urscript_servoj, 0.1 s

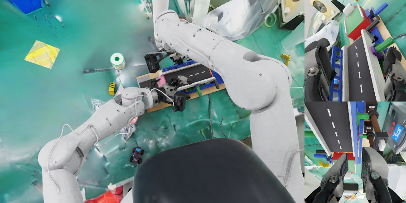R joints 31 -89 -61 -57 14 -55 54, 522 -172 215, -3 -21 -98, 100 7 -4, 19. L joints 26 -75 -2 -73 86 -11 22, 397 -183 194, 5 -97 -22, -71 12 -70, 70. Camera 193 25 1044, 21 -5 -98, -25 -97 0
servoj([0.5341, -1.5527, -1.0642, -0.9979, 0.2449, -0.9574, 0.9354]) # right
rq_move(216) # right
servoj([0.4528, -1.3066, -0.0280, -1.2769, 1.4927, -0.1991, 0.3823]) # left
rq_move(107) # left

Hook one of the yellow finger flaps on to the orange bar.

servoj([0.6338, -1.5346, -1.0524, -1.0824, 0.2684, -0.9712, 0.9735]) # right
rq_move(106) # left
